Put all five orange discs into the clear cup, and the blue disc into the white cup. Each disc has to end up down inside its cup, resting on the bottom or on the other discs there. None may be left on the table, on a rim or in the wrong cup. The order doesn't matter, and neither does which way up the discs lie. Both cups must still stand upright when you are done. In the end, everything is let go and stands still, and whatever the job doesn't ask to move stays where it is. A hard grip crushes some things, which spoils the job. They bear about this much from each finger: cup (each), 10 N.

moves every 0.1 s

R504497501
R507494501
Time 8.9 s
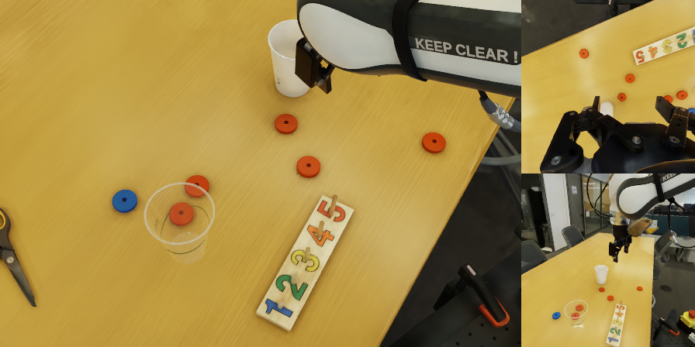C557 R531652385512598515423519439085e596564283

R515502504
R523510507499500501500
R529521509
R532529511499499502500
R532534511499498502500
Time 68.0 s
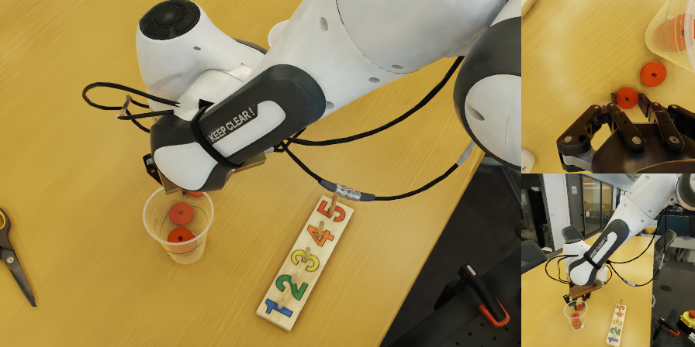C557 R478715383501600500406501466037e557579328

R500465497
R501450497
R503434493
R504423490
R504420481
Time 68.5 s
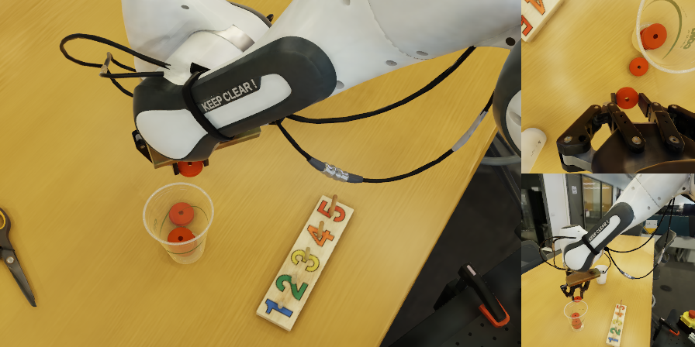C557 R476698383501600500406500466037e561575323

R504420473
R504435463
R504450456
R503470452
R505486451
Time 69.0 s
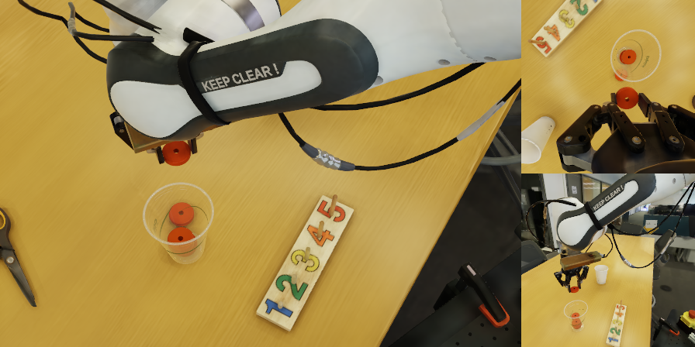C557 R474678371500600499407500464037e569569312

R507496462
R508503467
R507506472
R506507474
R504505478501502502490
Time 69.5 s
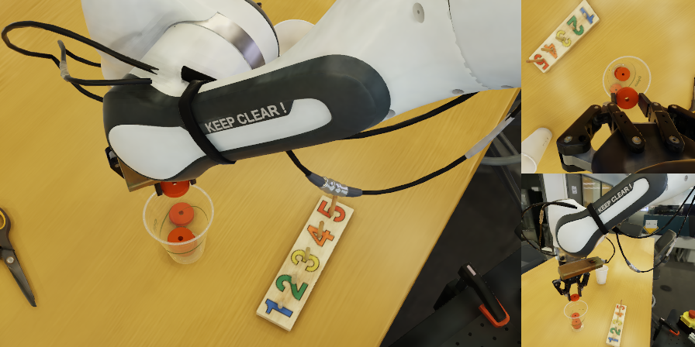C557 R474680361502600498407501464037e570567308

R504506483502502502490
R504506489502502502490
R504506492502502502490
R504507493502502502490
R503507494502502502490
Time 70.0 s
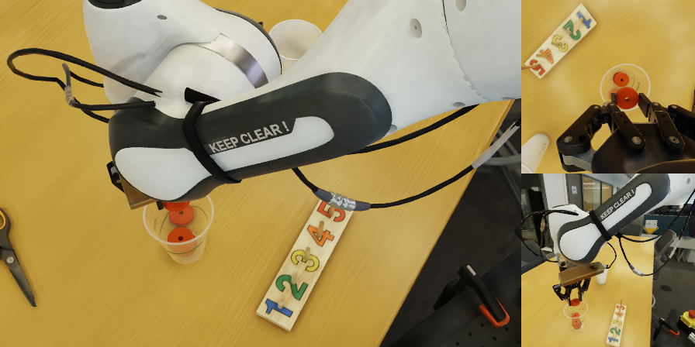C557 R475683358502600498407501464037e570567307

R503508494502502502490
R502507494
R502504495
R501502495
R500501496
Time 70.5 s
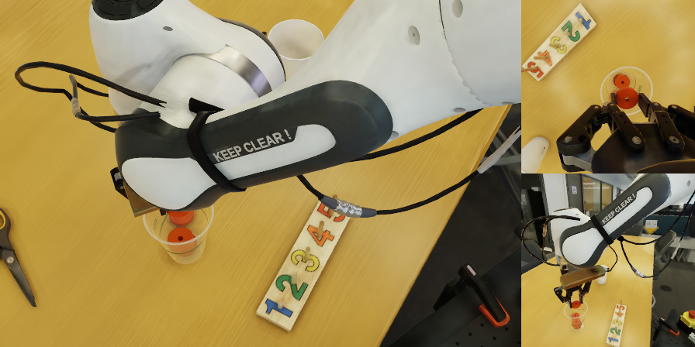C557 R475685357501600498406501465037e570567307

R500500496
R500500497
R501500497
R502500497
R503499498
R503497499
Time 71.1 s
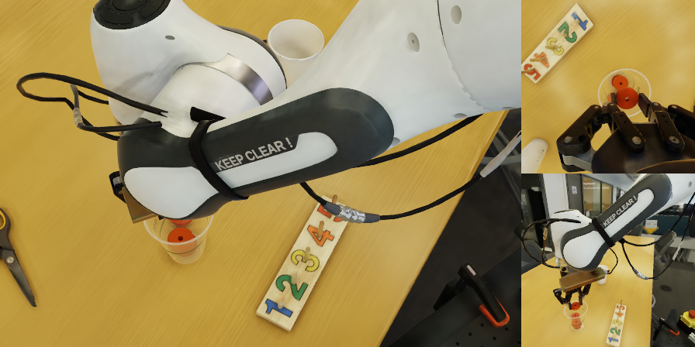C557 R474686356500600499406500466037e570567307

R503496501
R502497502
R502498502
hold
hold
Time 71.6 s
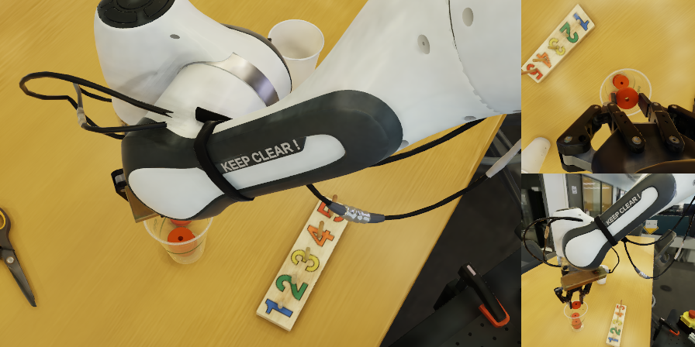C557 R475685356500600500406500466037e571567306

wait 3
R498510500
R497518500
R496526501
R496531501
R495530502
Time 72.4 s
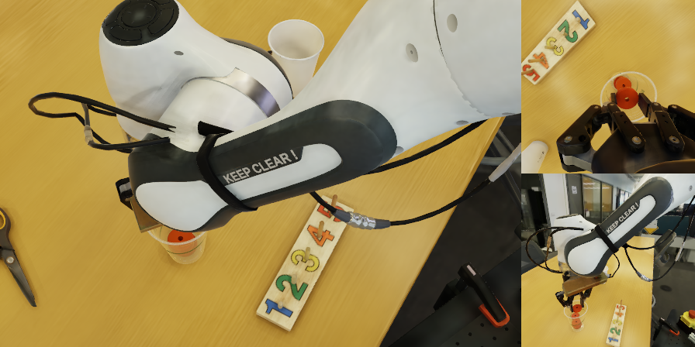C557 R476690356500600501406500465037e570567307

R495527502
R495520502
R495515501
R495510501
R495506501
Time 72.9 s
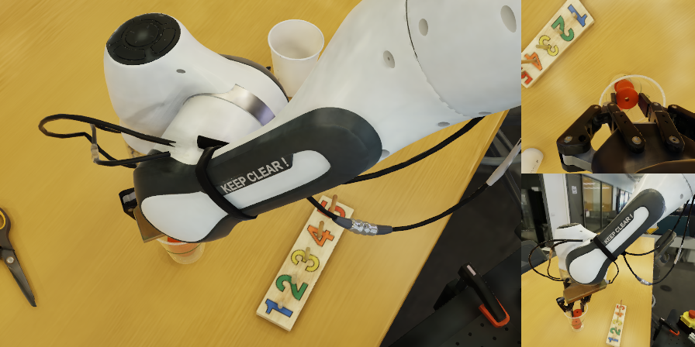C557 R476696356500600500406500465037e567569310

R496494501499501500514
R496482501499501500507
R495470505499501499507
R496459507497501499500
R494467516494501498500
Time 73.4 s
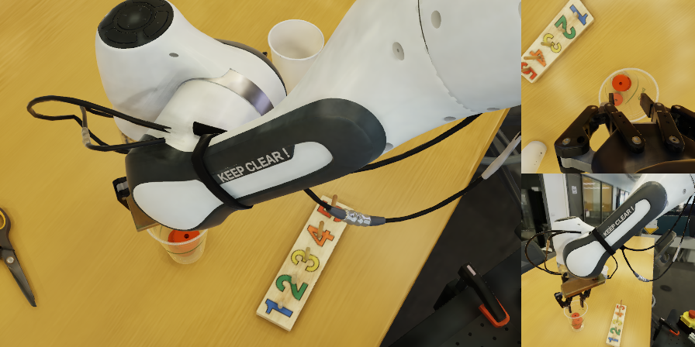C557 R475689358501600501406501466044e568568310

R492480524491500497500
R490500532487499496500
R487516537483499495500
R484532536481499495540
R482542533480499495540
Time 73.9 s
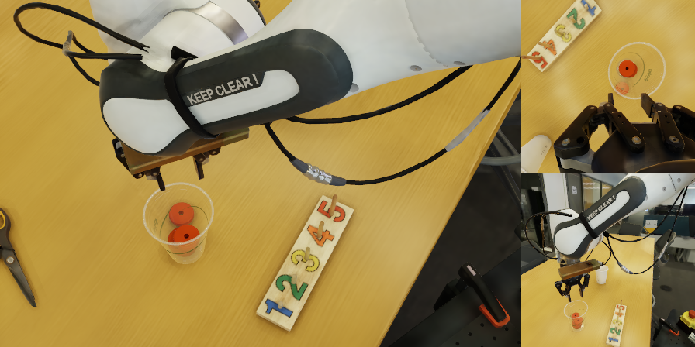C557 R475687367505600492406502467046e565571315

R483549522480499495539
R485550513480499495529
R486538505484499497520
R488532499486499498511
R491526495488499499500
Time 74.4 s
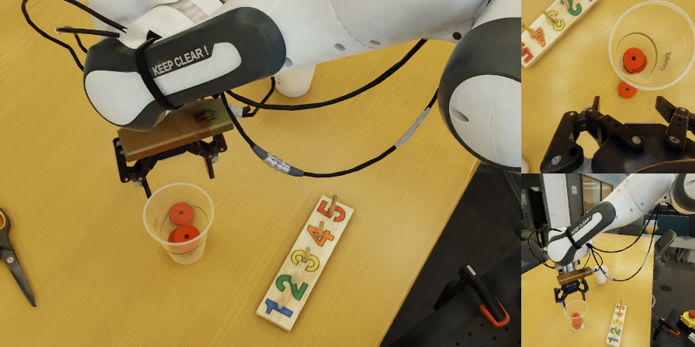C557 R473704373512596475406503467085e554582330

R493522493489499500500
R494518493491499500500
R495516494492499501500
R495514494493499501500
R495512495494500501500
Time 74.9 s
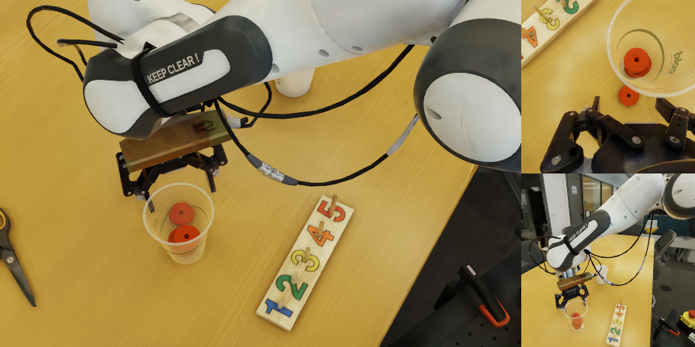C557 R474710371514594470406503466085e551586333

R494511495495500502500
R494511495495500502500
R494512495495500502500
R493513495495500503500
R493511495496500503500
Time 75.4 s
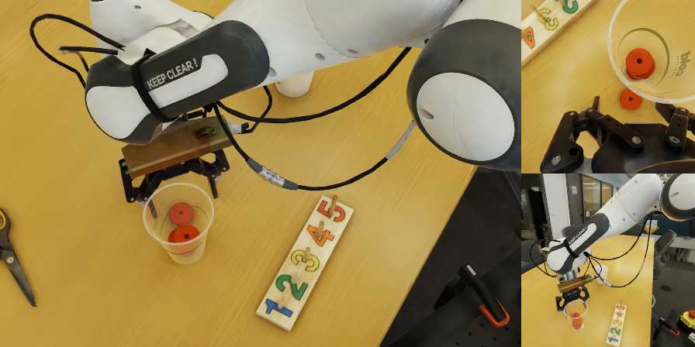C557 R475713370515594469406504466085e551587334

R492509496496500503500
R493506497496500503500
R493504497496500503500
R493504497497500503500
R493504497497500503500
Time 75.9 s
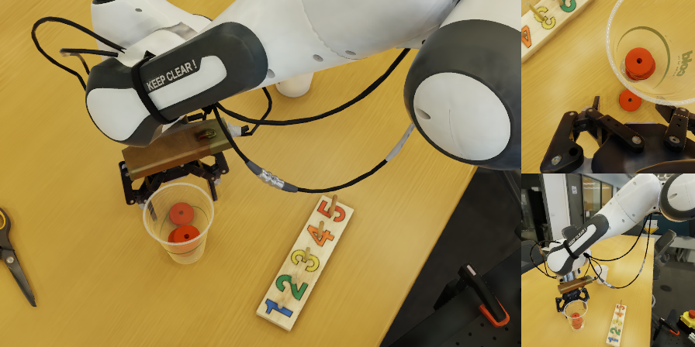C557 R474714370514594468406503466085e550588335

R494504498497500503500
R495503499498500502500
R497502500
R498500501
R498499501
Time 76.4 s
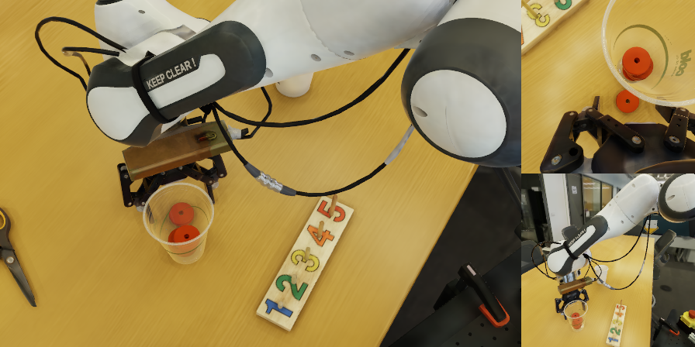C557 R473715369512593466406500466085e550588336

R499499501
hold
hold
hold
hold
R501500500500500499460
